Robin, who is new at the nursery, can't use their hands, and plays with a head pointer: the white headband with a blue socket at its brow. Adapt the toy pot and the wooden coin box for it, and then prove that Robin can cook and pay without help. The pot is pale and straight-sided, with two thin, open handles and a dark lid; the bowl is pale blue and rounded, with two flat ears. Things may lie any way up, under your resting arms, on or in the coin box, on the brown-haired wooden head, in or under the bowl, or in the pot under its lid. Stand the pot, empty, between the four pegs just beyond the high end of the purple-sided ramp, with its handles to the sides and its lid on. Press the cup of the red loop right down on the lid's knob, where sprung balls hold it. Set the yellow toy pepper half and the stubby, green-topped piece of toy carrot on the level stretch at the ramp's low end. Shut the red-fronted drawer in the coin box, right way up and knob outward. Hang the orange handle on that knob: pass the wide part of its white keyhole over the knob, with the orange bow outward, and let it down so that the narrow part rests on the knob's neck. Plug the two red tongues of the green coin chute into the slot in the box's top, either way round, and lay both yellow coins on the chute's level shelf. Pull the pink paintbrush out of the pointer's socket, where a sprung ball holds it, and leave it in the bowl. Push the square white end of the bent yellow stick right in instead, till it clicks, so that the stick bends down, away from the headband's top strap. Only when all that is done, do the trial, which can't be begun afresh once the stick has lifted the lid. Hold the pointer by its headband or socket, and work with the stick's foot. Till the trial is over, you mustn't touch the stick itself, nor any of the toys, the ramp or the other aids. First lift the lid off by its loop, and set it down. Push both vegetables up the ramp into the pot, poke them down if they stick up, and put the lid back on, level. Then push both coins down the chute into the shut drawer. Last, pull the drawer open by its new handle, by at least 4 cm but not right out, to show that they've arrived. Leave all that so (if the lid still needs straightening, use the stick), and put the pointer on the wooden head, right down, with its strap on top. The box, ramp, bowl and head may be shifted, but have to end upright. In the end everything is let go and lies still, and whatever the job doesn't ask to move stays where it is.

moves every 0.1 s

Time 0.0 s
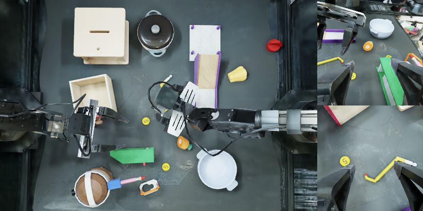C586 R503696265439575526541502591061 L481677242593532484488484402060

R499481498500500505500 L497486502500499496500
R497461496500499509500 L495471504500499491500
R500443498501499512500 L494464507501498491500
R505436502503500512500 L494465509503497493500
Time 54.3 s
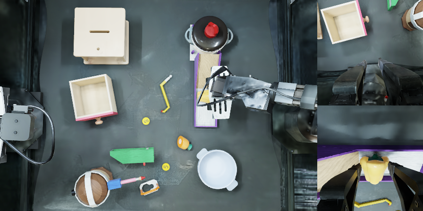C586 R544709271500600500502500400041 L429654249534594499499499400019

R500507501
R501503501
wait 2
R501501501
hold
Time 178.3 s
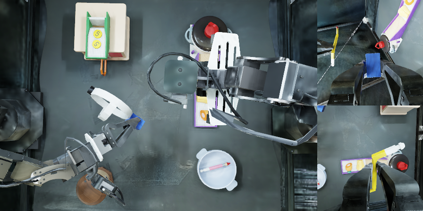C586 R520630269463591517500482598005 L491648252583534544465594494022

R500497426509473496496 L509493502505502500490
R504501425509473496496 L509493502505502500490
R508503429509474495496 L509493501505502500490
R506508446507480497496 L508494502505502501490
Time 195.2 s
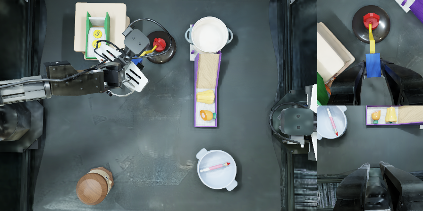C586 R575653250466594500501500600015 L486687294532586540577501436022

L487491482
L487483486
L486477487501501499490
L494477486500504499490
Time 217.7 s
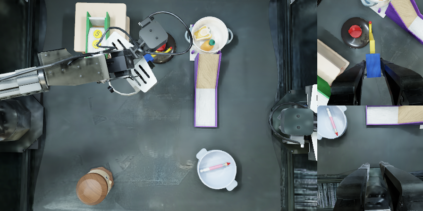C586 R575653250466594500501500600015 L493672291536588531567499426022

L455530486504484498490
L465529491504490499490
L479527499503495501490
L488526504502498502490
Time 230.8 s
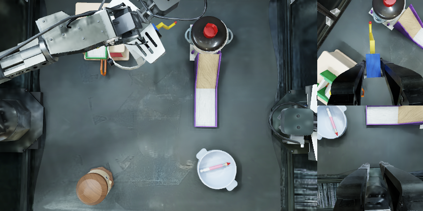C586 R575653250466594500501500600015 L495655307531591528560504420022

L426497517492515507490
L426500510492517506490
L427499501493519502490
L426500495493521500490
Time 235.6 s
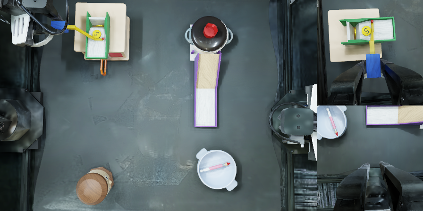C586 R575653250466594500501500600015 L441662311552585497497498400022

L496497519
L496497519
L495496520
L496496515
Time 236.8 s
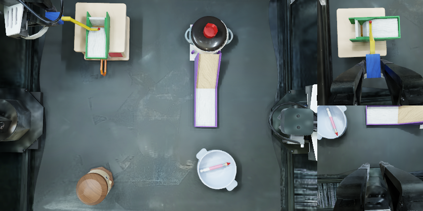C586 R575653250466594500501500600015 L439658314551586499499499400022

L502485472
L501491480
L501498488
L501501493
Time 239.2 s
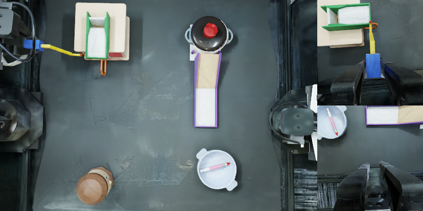C586 R575653250466594500501500600015 L427657295551586498497500400022

L485542481
L494546492
L502549499
L505551501
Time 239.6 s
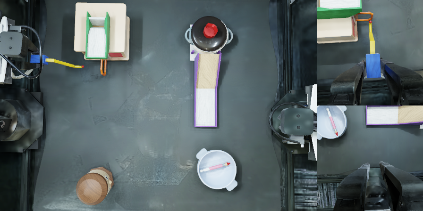C586 R575653250466594500501500600015 L425673291551586499498501400022

L505542501
L505532500
L509524502
L515520504499500501490
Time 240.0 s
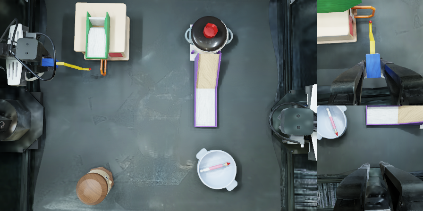C586 R575653250466594500501500600015 L428683292551586499498500400022

L512514503
L506508501
L501504500
L499503500
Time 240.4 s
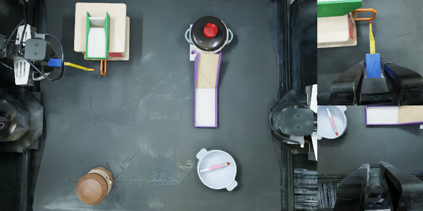C586 R575653250466594500501500600015 L430685292551586499497500400022

L499503500
L499502500
L499502500
hold
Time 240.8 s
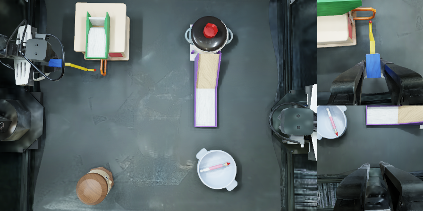C586 R575653250466594500501500600015 L430686292551586498497499400022

hold
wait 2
L507500501
L513500502
L519498502
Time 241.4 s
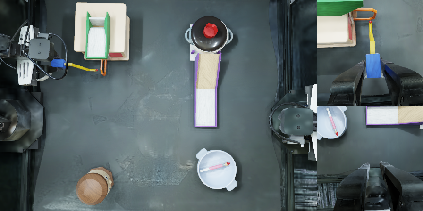C586 R575653250466594500501500600015 L432687292550587498499498400022

L522496502
L523494504502501500490
L523495505
L516495504
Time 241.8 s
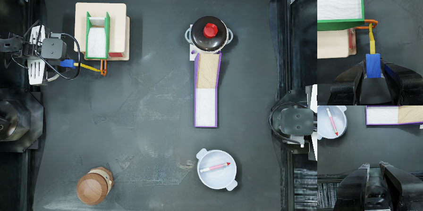C586 R575653250466594500501500600015 L438687292549587497499498400022

L509494504
L505494498
L503495492
L503495487
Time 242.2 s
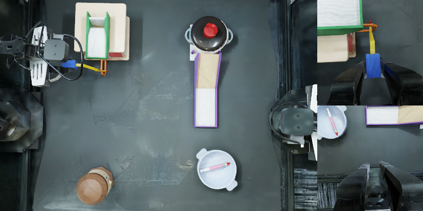C586 R575653250466594500501500600015 L440687291550587498499498400022

L501497483
L501499481
L500499481
L500499481
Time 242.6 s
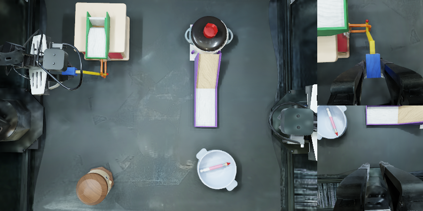C586 R575653250466594500501500600015 L440686286550587499500499400022

L499500480
L500500479
L500500479
L500501479
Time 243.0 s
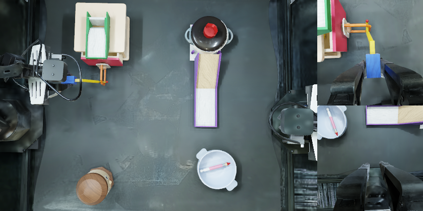C586 R575653250466594500501500600015 L440686279550587499500499400022

L500500481
L500500487
L500501492
L500501501
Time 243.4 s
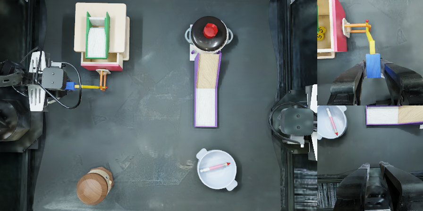C586 R575653250466594500501500600015 L439686276550587499499500400022

L500500506
L501500511
L501499515
L502496513
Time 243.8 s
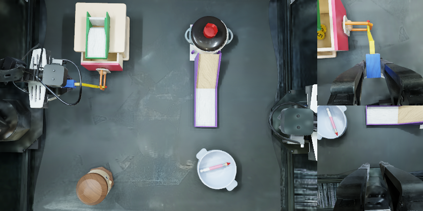C586 R575653250466594500501500600015 L439688278549587498498499400022

L503495508
L504495504
L504495504
L504494504
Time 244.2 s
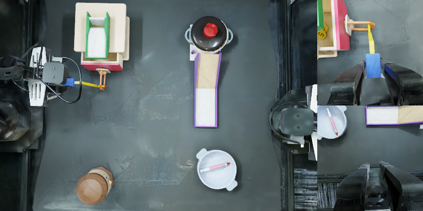C586 R575653250466594500501500600015 L439687279549587498498499400022

L503494504
L503496503
L501498502
hold
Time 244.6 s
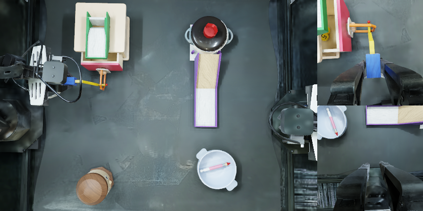C586 R575653250466594500501500600015 L439686279550587499498500400022

hold
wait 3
L486500500
L471500501
L467500500
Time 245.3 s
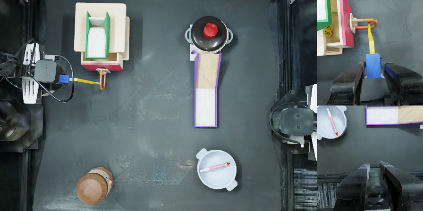C586 R575653250466594500501500600015 L434685281550587500497502400022

L472502497
L477494494
L478486494
L485481494496499503490
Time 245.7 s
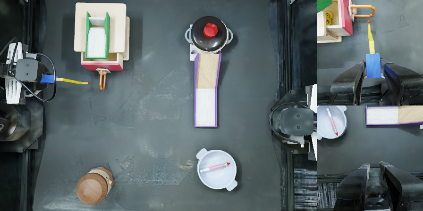C586 R575653250466594500501500600015 L426681280549587499498500400022

L492480495495499506490
L514481489493499513490
L533482484492499518490
L552484472497500518490
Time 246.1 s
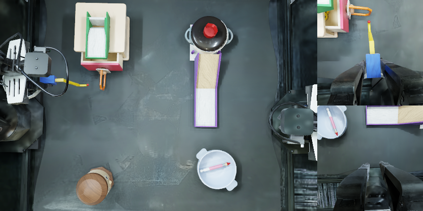C586 R575653250466594500501500600015 L431674277535594494505491401022

L560484467503498516490
L563485459507498509490
L561488452509498504490
L554493446509498499490
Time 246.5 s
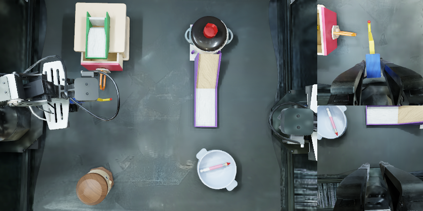C586 R575653250466594500501500600015 L453670263523597502513499401022

L549495441509499496490
L542497435507500493490
L537498432505500491490
L528498428503501489490
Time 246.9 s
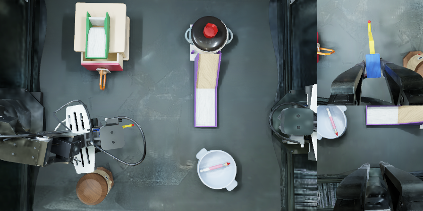C586 R575653250466594500501500600015 L467670241529595510516505401022

L523497425501501488490
L515496425500503488490
L509496427499503489490
L504497440498503491490
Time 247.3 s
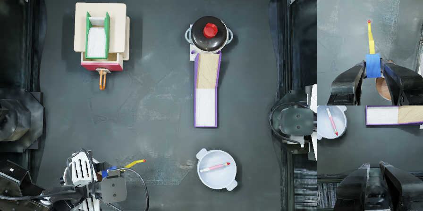C586 R575653250466594500501500600015 L472671215541591509516503401022

L500500452498503492490
L500503470498502494490
L500505482499502495490
L500513491499501497490
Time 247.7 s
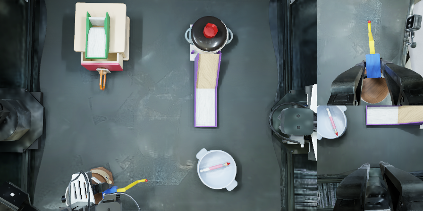C586 R575653250466594500501500600015 L473673204546589506515499401022

L499523497
L497519500
L496510500
L497503501
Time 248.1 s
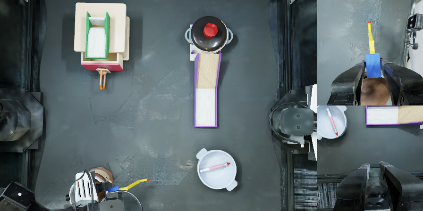C586 R575653250466594500501500600015 L474678204546588506515498401022

L497502501
L496501501
L496500501
L497500500
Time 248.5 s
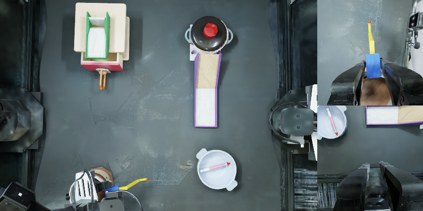C586 R575653250466594500501500600015 L473679204546588506514499401022

L498498499
L499498500
L500497501
hold
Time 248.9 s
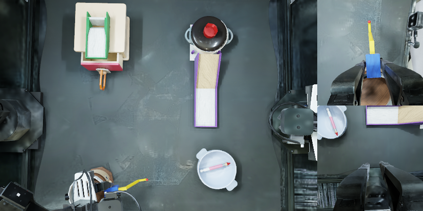C586 R575653250466594500501500600015 L473678204547588506514499401022

hold
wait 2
L500509501
L500518501
L500524500
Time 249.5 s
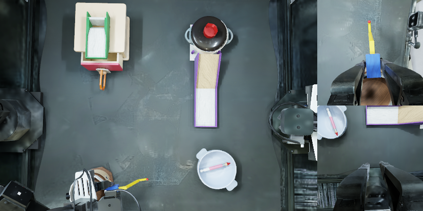C586 R575653250466594500501500600015 L473681204548588505514498401022

L500529501501500500490
L500528501
L500527500
L499519499
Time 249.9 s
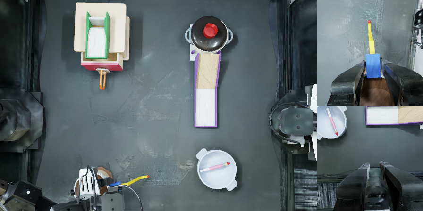C586 R575653250466594500501500600015 L473689204549587506515498401022

L499511499
L499506500
L499505500
L499504500
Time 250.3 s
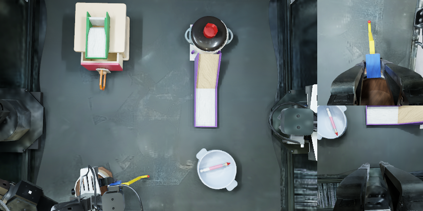C586 R575653250466594500501500600015 L473690204548587506514498401022

L499505500
L499503500
L499502500
hold
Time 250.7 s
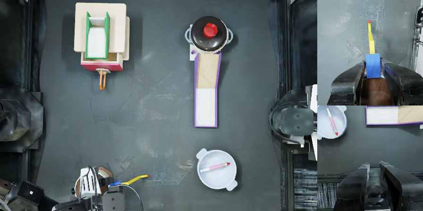C586 R575653250466594500501500600015 L473690204548588506514499401022

hold
L499501500500500500514
L500501500500500500512
L500501500500501500510
hold
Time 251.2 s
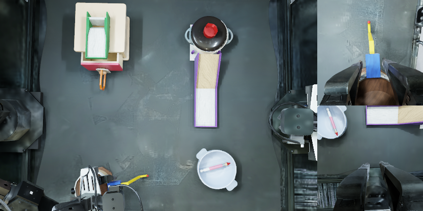C586 R575653250466594500501500600015 L473691204548588506514499401033

hold
hold
L493485500
L484470498
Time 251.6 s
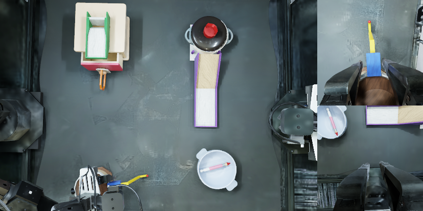C586 R575653250466594500501500600015 L471689205547588506514500401033

L480459497
L480455495
L487461502499499499500
L492467509
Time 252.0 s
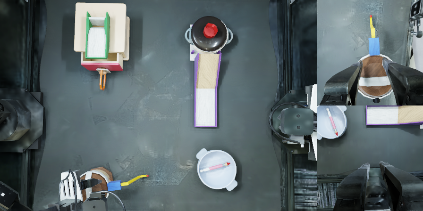C586 R575653250466594500501500600015 L464678205547588507513501401033

L494470527500498501500
L494468542501498503500
L489467558501497504500
L482468566501497505500
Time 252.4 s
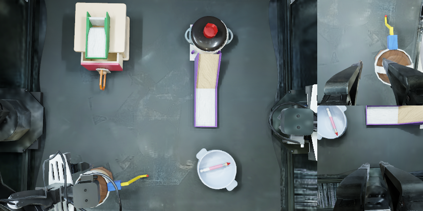C586 R575653250466594500501500600015 L460667220543590509513504401033

L470472566500499506500
L462475564499501507500
L451478556497503506500
L445480550497505506500
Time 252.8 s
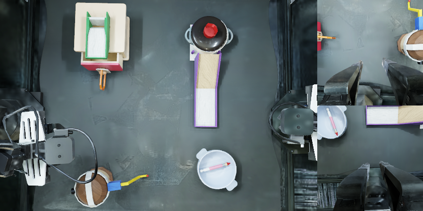C586 R575653250466594500501500600015 L446657241537593506508504400033

L443484536496506504500
L445489525496508502500
L465495512497505501500
L485500504
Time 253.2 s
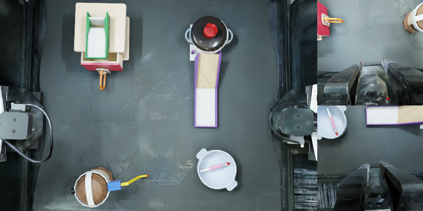C586 R575653250466594500501500600015 L430653250536593501500501400033

L497502499
L500502499
L501501499
L501502499
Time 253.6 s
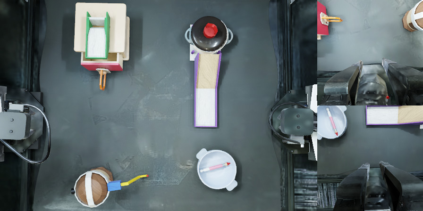C586 R575653250466594500501500600015 L429653250536593500499500400033

L501502499
L501502500
hold
hold
